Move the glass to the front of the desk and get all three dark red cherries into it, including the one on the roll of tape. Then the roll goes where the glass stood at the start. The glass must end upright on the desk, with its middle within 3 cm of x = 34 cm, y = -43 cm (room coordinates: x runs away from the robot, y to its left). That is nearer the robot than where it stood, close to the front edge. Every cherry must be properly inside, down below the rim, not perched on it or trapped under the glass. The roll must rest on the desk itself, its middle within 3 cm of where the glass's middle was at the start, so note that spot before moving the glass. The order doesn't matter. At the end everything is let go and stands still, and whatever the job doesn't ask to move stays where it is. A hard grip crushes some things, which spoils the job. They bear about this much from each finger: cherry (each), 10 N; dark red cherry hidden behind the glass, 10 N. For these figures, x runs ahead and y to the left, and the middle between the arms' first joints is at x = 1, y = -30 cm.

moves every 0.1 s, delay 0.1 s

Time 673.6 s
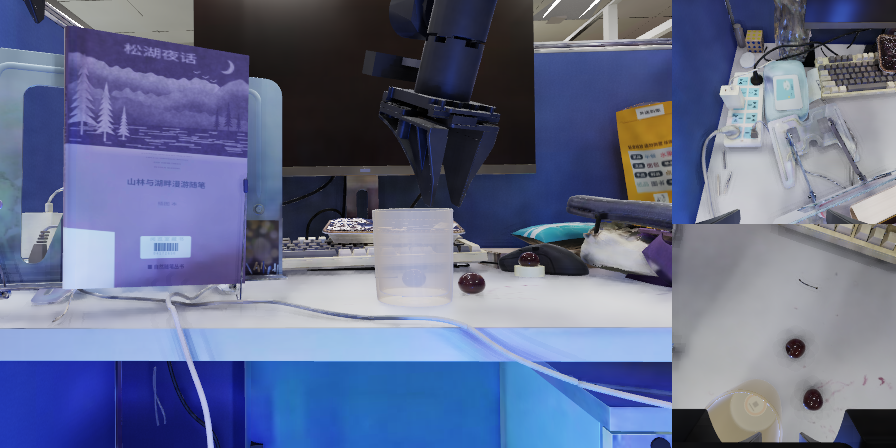C500 R529494363481590540589499545032 L426457347498569572600502500074

R500522502
R500521501
R500522501
R500520500
R501518499
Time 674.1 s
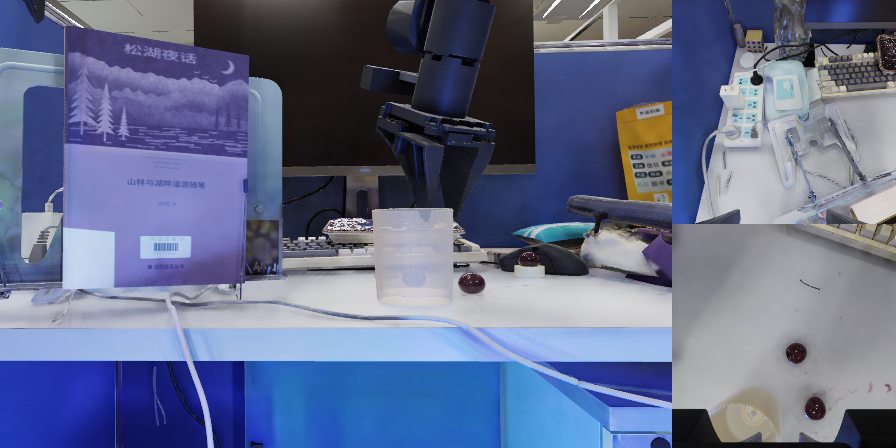C500 R528498365480589540589499545032 L426457347498569572600502500074

R501515498
R502514497
R502514497
R502514496
R502512497
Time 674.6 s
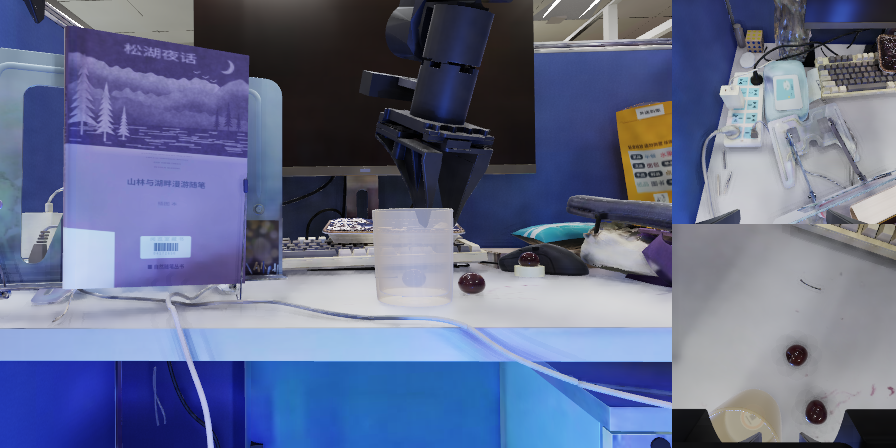C500 R528499365481590540589499545032 L426457347498569572600502500074

R501508498
R500503500
hold
hold
hold
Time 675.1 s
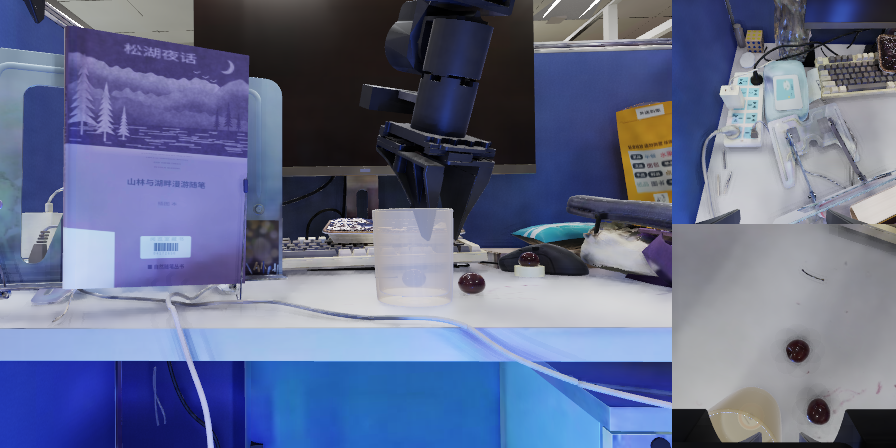C500 R528502364481590538589499545032 L426457347498569572600502500074

hold
R500499499500500500467
R500499499500500500467
R500499500500500500481
R501499500500501500495
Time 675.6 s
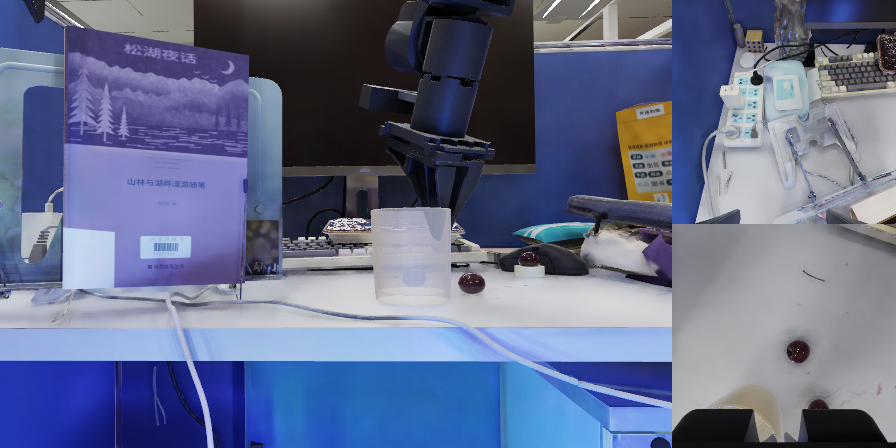C500 R528502364481590538589499545005 L426457347498569572600502500074

R501499500500501500495
R501499499500501500495
R501491499
R501484499
R501476499
R501469500
R499470503
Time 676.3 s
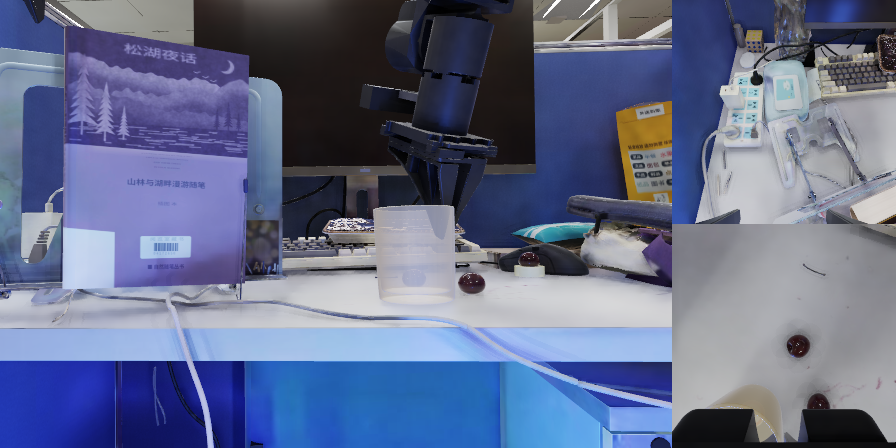C500 R529500363483592536589499545005 L426457347498569572600502500074

R498476505503500501495
R499482504503500501495
R499484504
R498484506504500502495
R497483507504500502495
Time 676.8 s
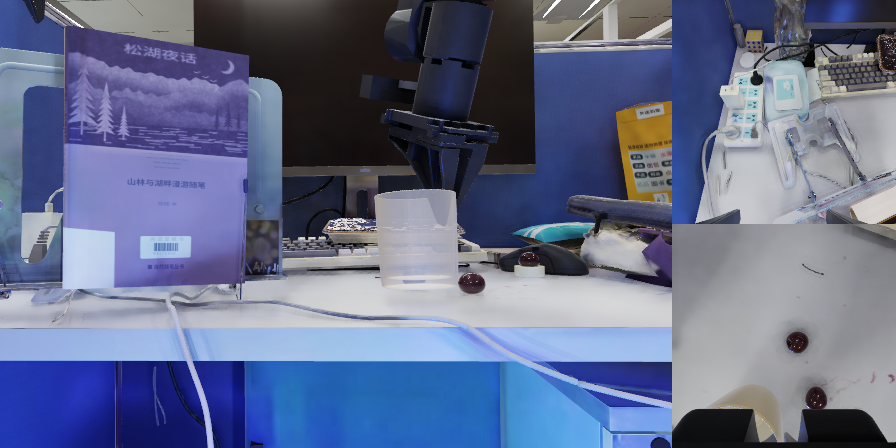C500 R529498362483592535589499545005 L426457347498569572600502500074

R497484507504500502495
R498487506504500502495
R499492502
R500495500
R500496500
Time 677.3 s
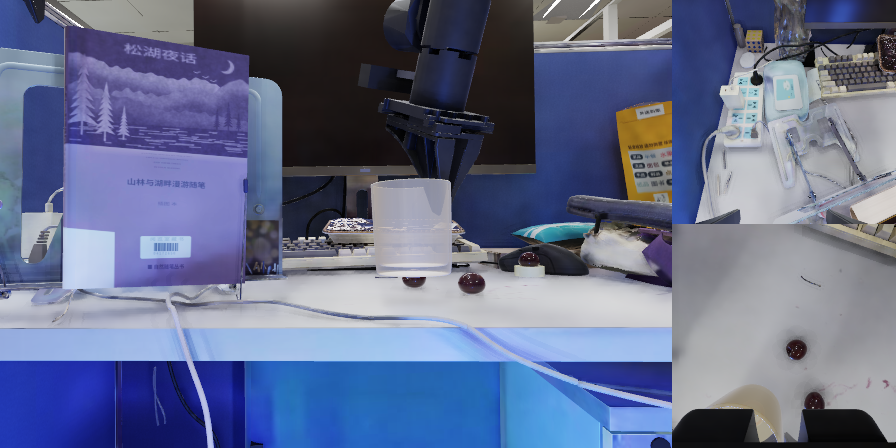C500 R528495364482591537589499545005 L426457347498569572600502500074

R500496500
hold
hold
R500503499
R500504499
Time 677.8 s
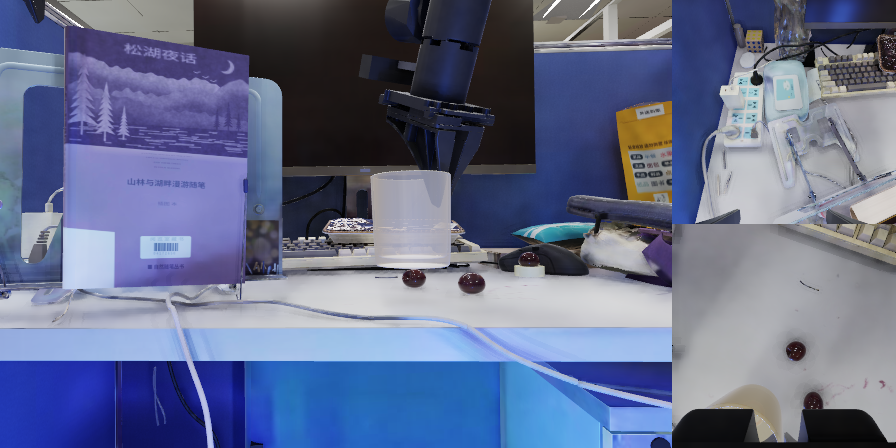C500 R528493364481590539589499545005 L426457347498569572600502500074

R500504499
R501503500
hold
hold
hold
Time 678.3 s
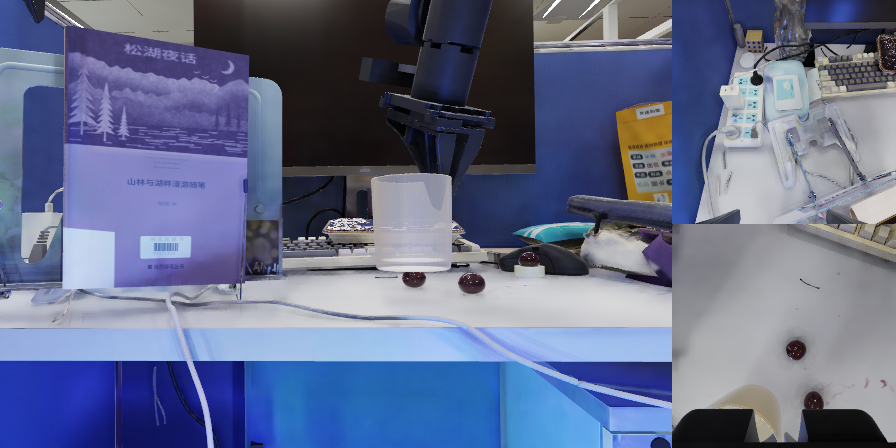C500 R528494364481590538589499545005 L426457347498569572600502500074

hold
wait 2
R509500490
R518499481
R528497472
R532491472
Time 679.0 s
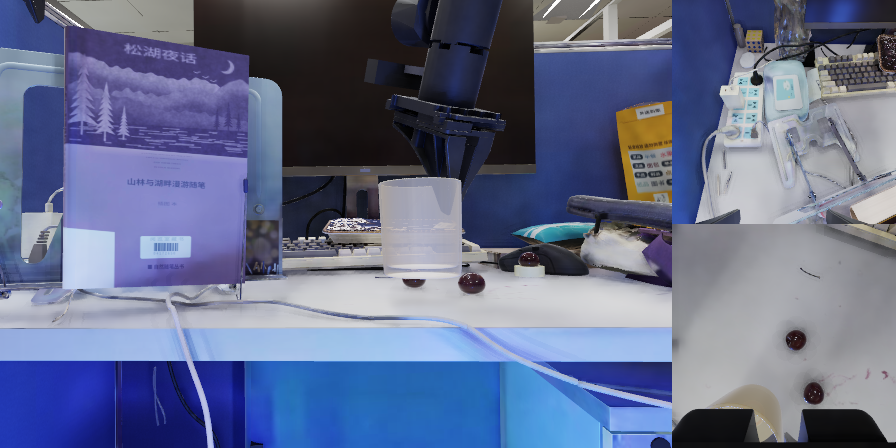C500 R533496358482591536589499546005 L426457347498569572600502500074

R531490477
R522492485
R515503489
R511511492
R510516491
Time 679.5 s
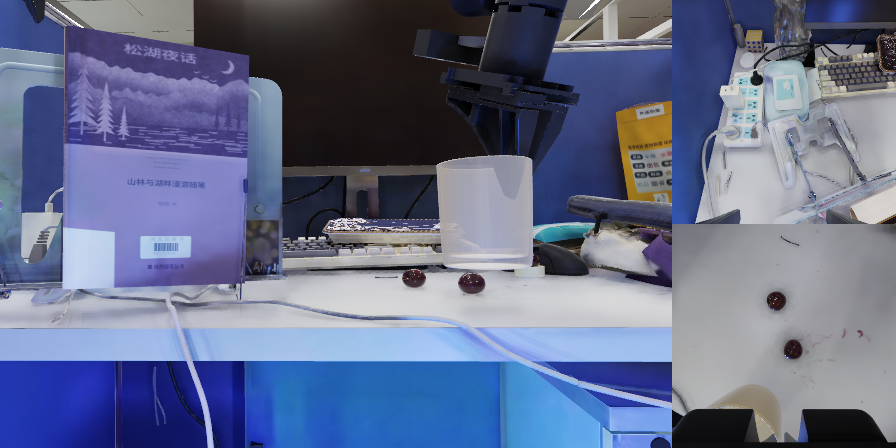C500 R543494350482590539589499545005 L426457347498569572600502500074

R510514493
R505510498
R501507503
R498506505
R498507505
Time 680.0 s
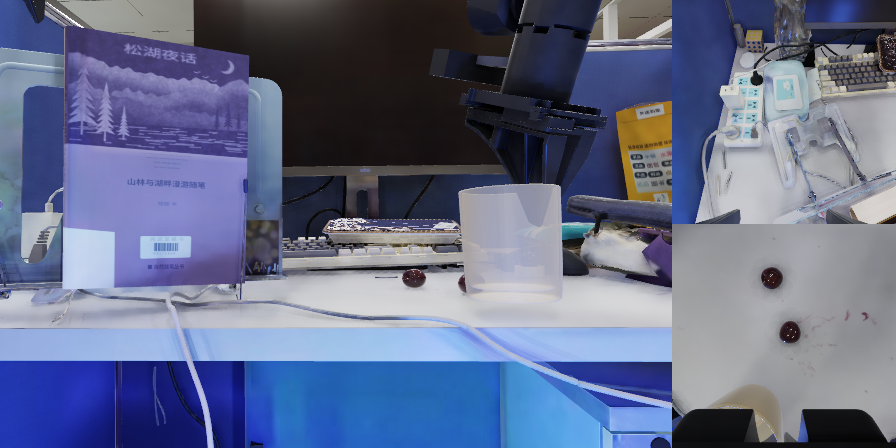C500 R546499347482591538589499545005 L426457347498569572600502500074

R499508504
R499510503
R500510502
R500508501499500500525
R500506501499500500525
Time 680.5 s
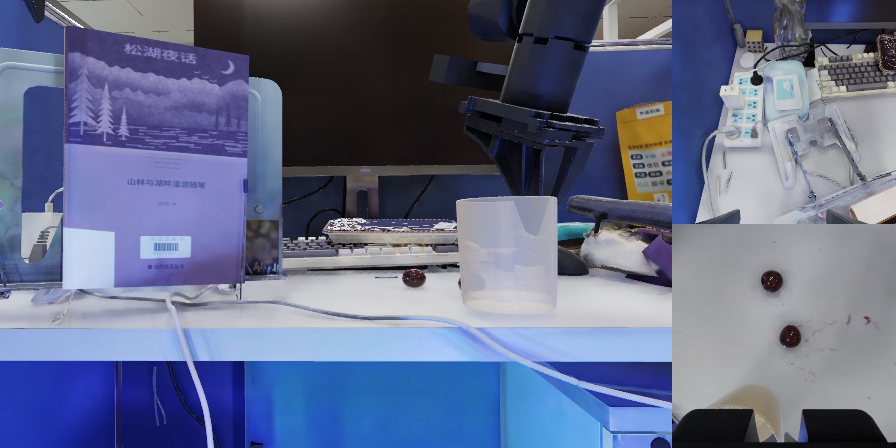C500 R545501348481590539589499545007 L426457347498569572600502500074

R500505501498500500522
R501506499
R501506498
R501506498
R502506498
